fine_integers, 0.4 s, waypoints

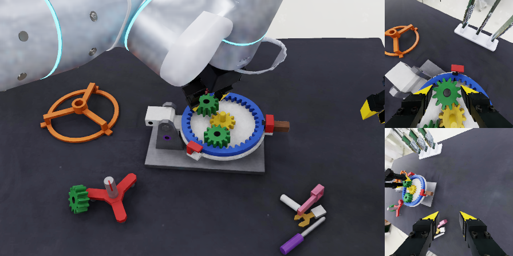R 589 -322 169, 21 41 -89, 8 -91 -40, 39. L 706 -21 112, 30 17 -94, 47 -88 0, 53. Camera 128 17 686, 66 0 -75, -4 -100 -3
58922,-32240,16945,-27012,-499,-3074,3929,70565,-2144,11246,-29190,-7322,-5195,5311

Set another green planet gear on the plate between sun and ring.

58920,-32242,16940,-27002,-485,-3075,4004,70499,-2125,10744,-29187,-7324,-5180,1238
